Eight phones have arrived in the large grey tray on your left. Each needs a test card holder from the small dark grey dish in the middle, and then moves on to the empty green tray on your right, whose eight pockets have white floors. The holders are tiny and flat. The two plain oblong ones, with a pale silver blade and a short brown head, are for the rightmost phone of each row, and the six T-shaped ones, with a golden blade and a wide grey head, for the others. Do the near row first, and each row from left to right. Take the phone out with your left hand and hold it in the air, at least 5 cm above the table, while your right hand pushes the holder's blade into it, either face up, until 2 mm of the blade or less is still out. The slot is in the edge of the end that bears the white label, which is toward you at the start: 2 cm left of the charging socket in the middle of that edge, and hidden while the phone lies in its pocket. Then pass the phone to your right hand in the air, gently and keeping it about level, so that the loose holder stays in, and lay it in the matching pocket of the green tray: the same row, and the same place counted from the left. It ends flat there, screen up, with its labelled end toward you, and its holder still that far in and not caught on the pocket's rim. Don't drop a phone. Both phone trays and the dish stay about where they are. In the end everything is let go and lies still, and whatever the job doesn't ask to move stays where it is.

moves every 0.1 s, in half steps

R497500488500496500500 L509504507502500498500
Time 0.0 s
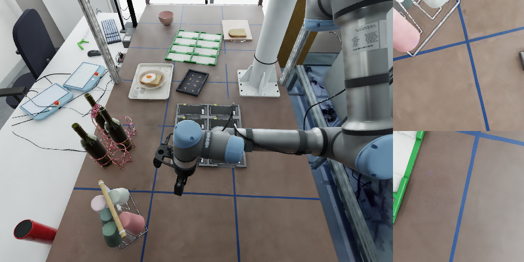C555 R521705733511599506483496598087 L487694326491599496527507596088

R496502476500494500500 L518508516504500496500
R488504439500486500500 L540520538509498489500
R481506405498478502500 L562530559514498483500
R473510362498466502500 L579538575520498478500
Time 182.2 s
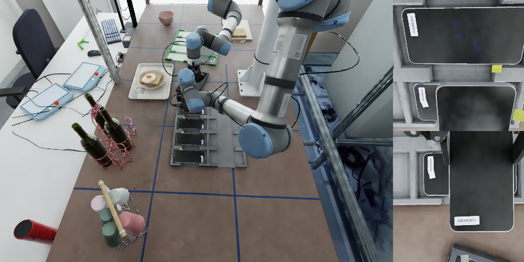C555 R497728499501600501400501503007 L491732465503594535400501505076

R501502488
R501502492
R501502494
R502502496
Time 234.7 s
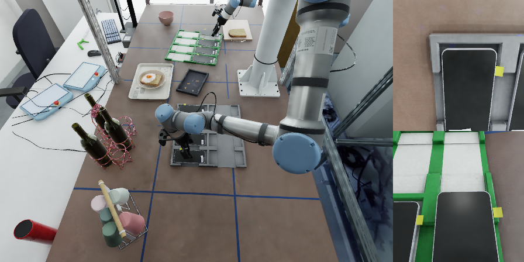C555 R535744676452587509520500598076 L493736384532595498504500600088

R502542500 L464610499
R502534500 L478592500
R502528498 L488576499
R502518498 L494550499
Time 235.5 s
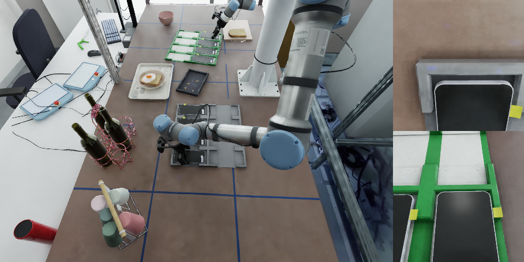C555 R535750677452587509520501598076 L490750384532595499504500600088

R502502498500500498512 L500504500500500500460
R502502498500500498512 L500502500500500500460
R502502498500500498512
R500500500500500500511 L500500500500500500460
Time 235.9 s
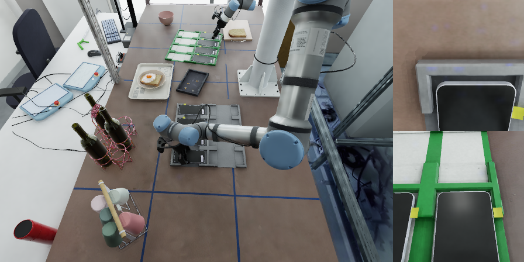C555 R535750676453588509520501598088 L490750384532595499504500600076

L500500500500500500460
L500500500500500500460
R498486500 L500488500
R498474500 L500474500
R497440494 L500436504
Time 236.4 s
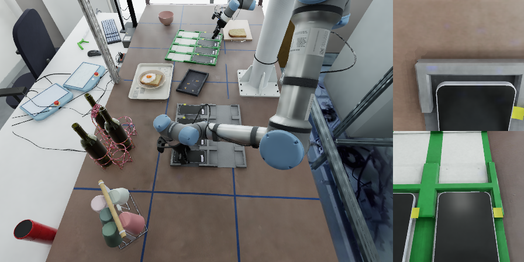C555 R535750676453588509520501598088 L490750384532595499504500600076

R495410490500496500500 L499400506500496500490
R487406463500488496500 L501390528500484500490
R478412438499478494500 L503390550500470500490
R464436395499464490460 L503418592500448498490
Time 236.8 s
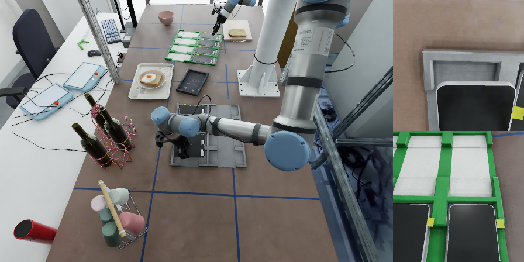C555 R534739672454588507516501599088 L490738387532595501498500600076

R451458360499452486460 L504444628500430498490
R440476329501442484460 L505466658500412496490
R434486309501436484490 L505480682502402496490
R429490298502432482460 L506488694502396496490
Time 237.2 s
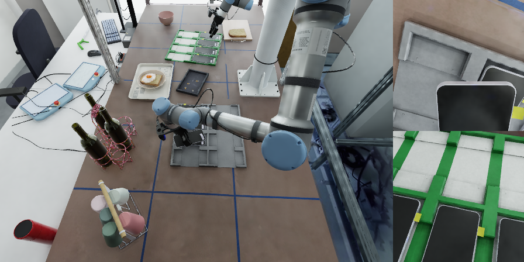C555 R528736654459591497494500600053 L490733404531595511465500594076

R428492292502430482460 L506492698502394496490
R426492290504430482471 L507492700502392496490
R426492292504430484471 L507494702504392496490
R427494294506430483482 L507494704504390496490
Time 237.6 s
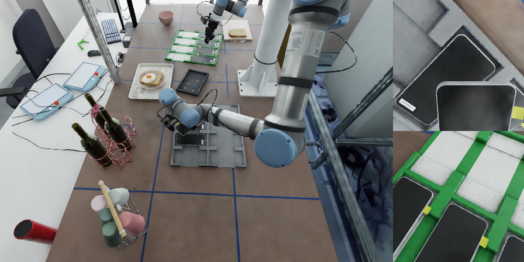C555 R519735629469594488465500594020 L490732427524594523429501571076

R427494294508430483500 L505496706504388498490
R429496294511430485500 L504496696504392498490
R428496292511430485500 L504496688504398498490
R428496292513430487500 L503492662506412497490
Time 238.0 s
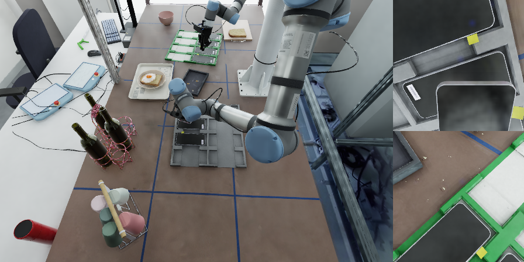C555 R510735604479597484439500579018 L490733449512594532406501534076

R429494294513430487500 L503492636506428499490
R429494294515430487500 L503494598504448500490
R429494294515430489500 L503494570502464500490
R429494294515430489500 L502494544502478500490
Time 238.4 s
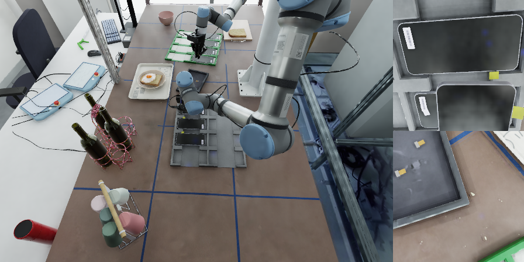C555 R501735579489598486419499558018 L491732463504593535400501510076

R427494294515430491500 L500496526502486500490
R427494294517428492500 L499496516502494500490
R427494294518428494500 L501496508
R429494298518430494500 L501496506
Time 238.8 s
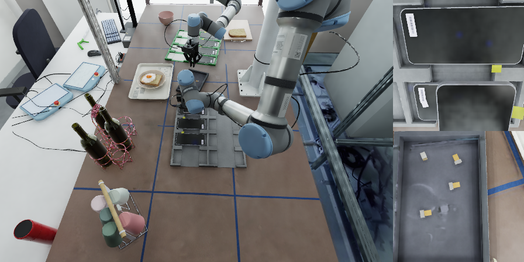C555 R492735554496599490405499532018 L491732465503593536400501506076

R431496302518432496500
R439500319516438497500
R446506334516444499500
R460528369512456499500
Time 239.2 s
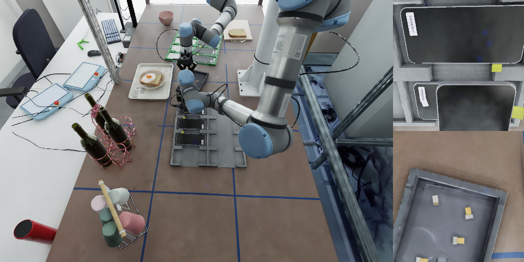C555 R485734534499600496400499508018 L491732465503593536400501505076

R469548402510466501500
R482554437506478501500
R490554461504486502500
R496540478502492500500
